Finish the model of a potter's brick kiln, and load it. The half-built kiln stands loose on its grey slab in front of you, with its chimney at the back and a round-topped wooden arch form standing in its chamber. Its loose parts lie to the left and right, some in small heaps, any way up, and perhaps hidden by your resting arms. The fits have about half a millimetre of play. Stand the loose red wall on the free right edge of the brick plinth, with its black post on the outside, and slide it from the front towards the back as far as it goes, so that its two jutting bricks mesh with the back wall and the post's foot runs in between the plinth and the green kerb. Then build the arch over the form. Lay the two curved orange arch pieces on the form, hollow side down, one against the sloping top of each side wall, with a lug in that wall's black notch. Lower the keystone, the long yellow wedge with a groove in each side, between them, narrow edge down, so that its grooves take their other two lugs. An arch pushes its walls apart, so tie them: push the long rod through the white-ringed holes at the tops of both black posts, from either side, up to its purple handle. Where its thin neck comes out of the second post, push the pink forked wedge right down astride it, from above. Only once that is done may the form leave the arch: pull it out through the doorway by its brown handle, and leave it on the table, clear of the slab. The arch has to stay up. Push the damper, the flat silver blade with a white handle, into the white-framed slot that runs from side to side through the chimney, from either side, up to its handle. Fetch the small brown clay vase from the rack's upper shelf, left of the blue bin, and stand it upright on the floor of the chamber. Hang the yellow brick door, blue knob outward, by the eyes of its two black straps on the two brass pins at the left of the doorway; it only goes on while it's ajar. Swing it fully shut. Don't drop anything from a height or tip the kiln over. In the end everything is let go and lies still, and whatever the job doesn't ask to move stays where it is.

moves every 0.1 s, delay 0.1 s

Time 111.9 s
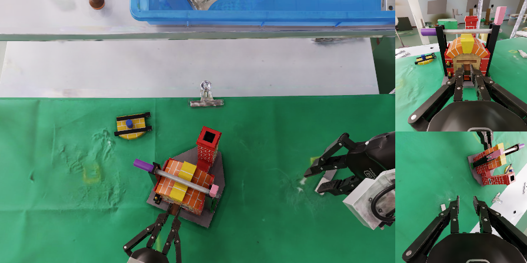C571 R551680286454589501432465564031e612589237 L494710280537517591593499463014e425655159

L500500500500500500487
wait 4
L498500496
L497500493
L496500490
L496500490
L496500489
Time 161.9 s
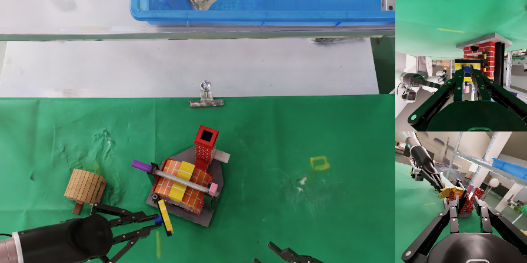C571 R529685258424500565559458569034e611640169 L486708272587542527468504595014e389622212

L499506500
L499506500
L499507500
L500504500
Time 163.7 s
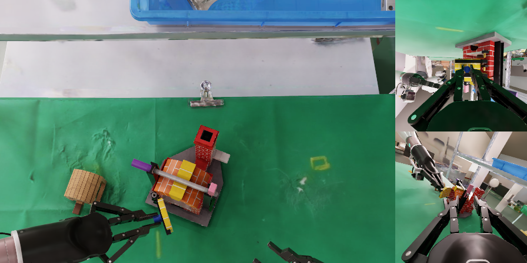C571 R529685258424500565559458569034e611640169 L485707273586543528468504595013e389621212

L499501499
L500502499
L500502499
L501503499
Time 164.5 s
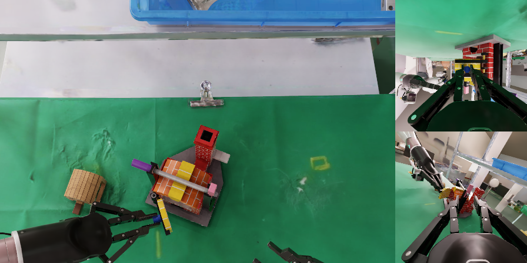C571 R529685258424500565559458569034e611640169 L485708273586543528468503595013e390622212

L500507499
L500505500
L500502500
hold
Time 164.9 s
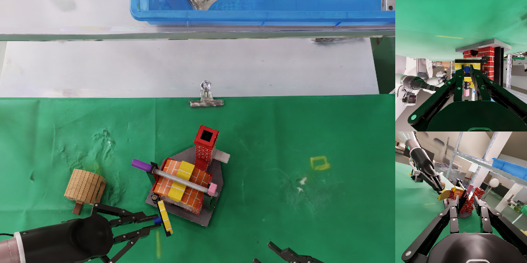C571 R529685258424500565559458569034e611640169 L485710273586543527468503595013e391624213

hold
L499501500500500500519
L499501500500500500519
L500500500500500500516
L500501498499501501505
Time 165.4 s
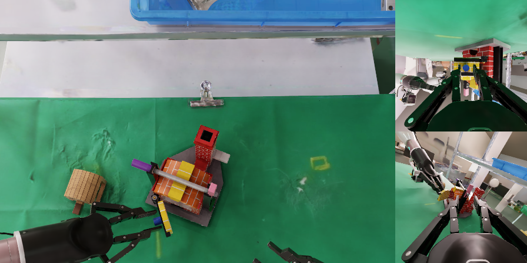C571 R529685258424500565559458569034e611640169 L485710273586542528468503595030e391624213

L500501498
hold
L499501499
hold
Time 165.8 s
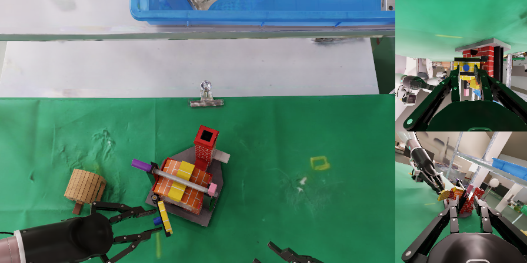C571 R529685258424500565559458569034e611640169 L485710273586543527469503595031e391624213

hold
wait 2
L502500500500499499500
L505500501501498499500
L507500502500496499500
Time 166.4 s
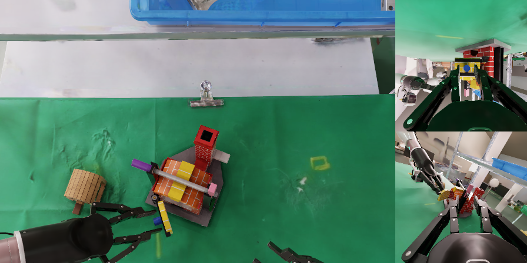C571 R529685258424500565559458569034e611640169 L486711273586543527468503595031e390624213

L506499503500496499500
L504499503501494499500
L505499503501493499500
L505500502499493499500
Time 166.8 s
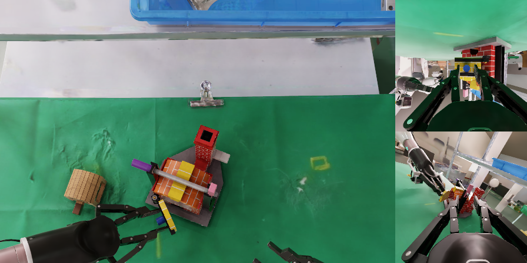C571 R529685258424500565559458569034e611640169 L488710273584541534461502592031e389624208

L505500504500493499500
L504500505501492498500
L504500505500492498500
L503500505500492498500
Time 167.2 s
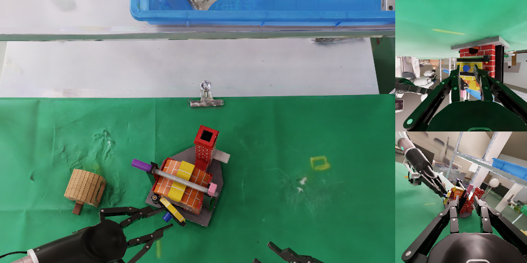C571 R529685258424500565559458569034e611640169 L490711275581540543452502588031e388626202

L504499505500491498500
L503501505499494499500
L504500504499497499500
L501499505
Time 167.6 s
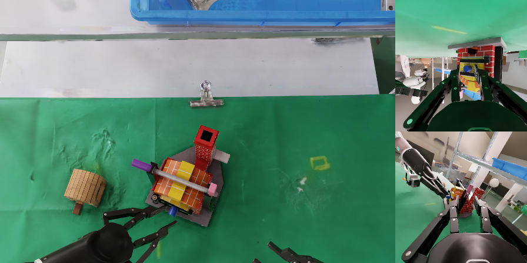C571 R529685258424500565559458569034e611640169 L491711277578539549446502584031e388628198

L502499502
hold
hold
hold
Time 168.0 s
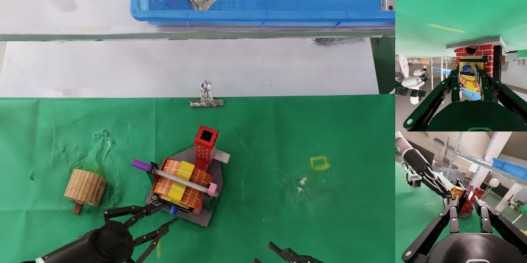C571 R529685258424500565559458569034e611640169 L492710277578539550445503584031e388628197

hold
L497498493
L494498485
L492495481
L492491482500501499500
L492481488501502497500
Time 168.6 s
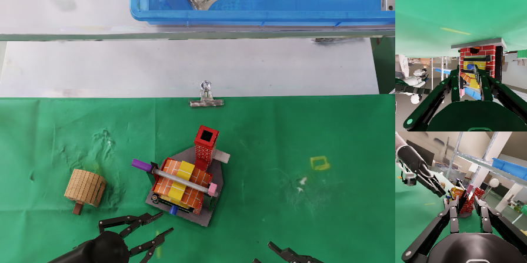C571 R529685258424500565559458569034e611640169 L489708271578538549446503584031e386625194

L491474492501502496500
L490472493502503496500
L492471493502503496500
L495484496501502498500
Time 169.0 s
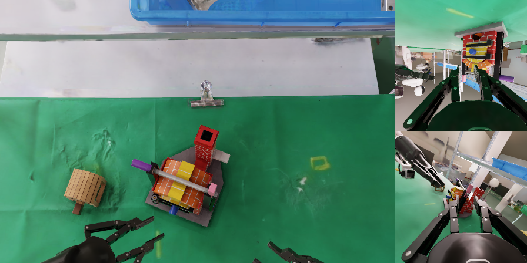C571 R529685258424500565559458569034e611640169 L486699268581533548448505585031e384621193

L498495498
hold
hold
hold
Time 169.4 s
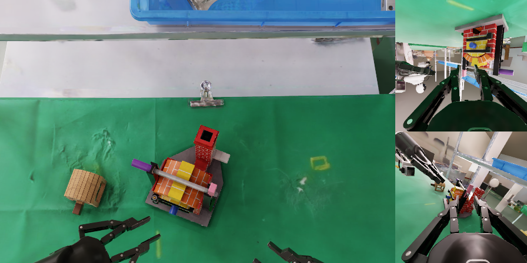C571 R529685258424500565559458569034e611640169 L485696268582532547449505586031e383619193

hold
hold
hold
hold
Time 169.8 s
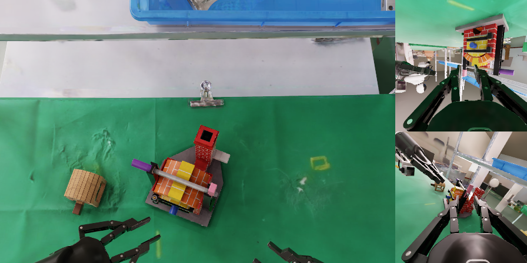C571 R529685258424500565559458569034e611640169 L485696268582532547449505586031e383619193

hold
hold
hold
hold
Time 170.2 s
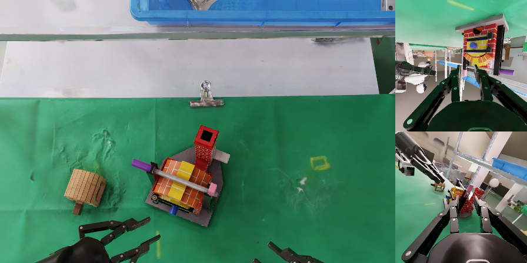C571 R529685258424500565559458569034e611640169 L485696268582532547449505586031e383619193

hold
hold
hold
hold
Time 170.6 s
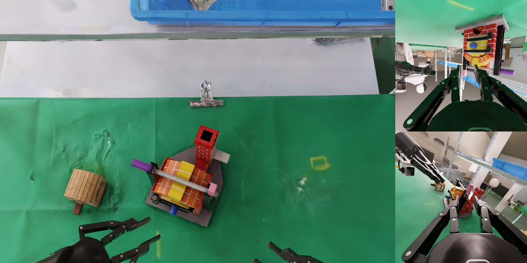C571 R529685258424500565559458569034e611640169 L485696268582532547449505586031e383619193

done
